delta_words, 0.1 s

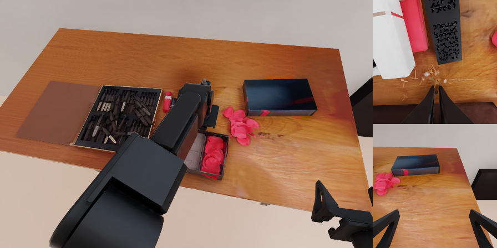R 299 443 69, 13 36 92, 99 1 -14, 99. L 6 544 279, 5 100 4, 97 -4 -25, 7. Camera 557, -6 88 47, 100 7 0

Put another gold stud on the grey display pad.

L right 0 tipaway 0 close 3
